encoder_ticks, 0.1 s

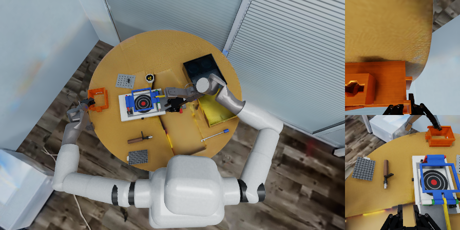R joints 82 31 -77 -91 45 38 58, 401 70 243, -12 70 -71, 99 16 -1, 18. L joints -30 69 40 -71 103 -32 -3, 542 560 48, 69 11 -72, -16 99 0, 8. Camera 38 52 1227, 31 -1 -95, -2 -100 0
2976,2404,1176,1017,2558,2480,2703,18,1704,2835,2508,1242,3214,1685,2013,8

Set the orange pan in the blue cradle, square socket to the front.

2976,2404,1176,1017,2558,2480,2703,18,1696,2862,2487,1182,3176,1651,1968,0
